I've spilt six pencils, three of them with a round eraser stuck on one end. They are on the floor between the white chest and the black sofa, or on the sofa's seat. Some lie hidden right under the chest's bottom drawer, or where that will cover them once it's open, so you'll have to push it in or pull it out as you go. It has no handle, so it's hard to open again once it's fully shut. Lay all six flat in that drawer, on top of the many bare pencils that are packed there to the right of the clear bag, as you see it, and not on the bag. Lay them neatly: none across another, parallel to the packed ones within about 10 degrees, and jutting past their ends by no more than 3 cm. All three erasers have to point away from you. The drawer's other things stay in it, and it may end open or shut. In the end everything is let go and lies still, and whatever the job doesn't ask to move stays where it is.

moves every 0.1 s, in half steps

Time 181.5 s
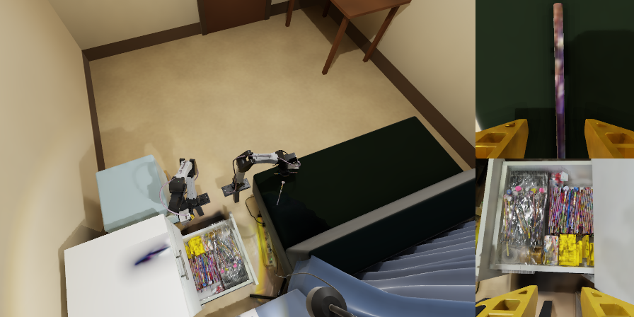C562 R437848331522582447408501462030 L595901435532595503507501400039

L498546493498498510500
L497546492498498510500
L496540494498498510500
L496534494498498510500
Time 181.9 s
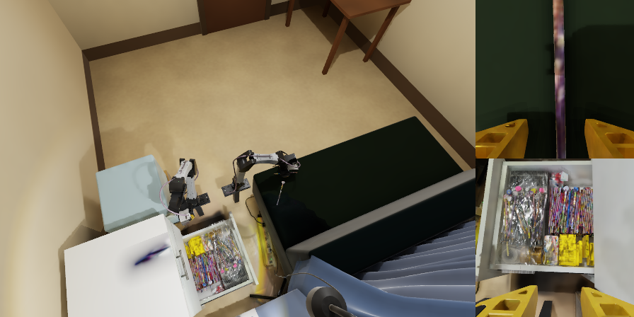C562 R437848331522582447408501462030 L595903435531595503507500400039

L497530492499498508500
L497528492499498508500
L496528494499498508500
L497522497498498506500
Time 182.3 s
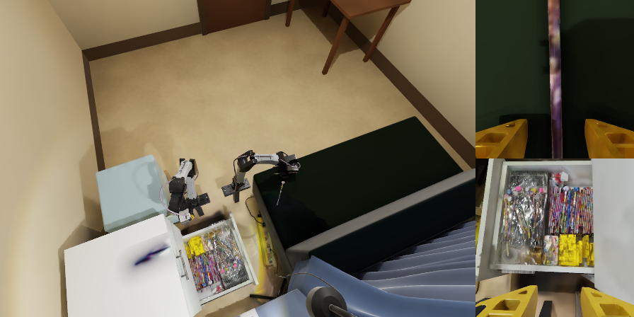C562 R437848331522582447408501462030 L595905434530595502507500400039

L499514497
L499510497
L498510499
L498510499
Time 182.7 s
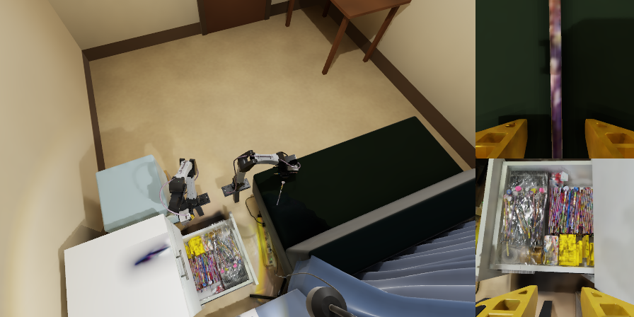C562 R437848331522582447408501462030 L595905434530595502508500400039

L498510499500500504461
L498510499500500504461
L496504499500500504486
L494504498
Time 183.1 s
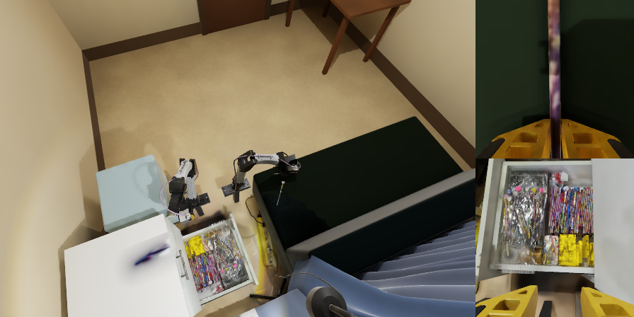C562 R437848331522582447408501462030 L595905434530595502508500400005

L494504498
L494504498
L494504498
L494504498
L494504498
L496504499
L496504499
L496504499
L496504499
L496504499
L490476487
L485446477500504504496
L473422444500510504496
L469404421503514499496
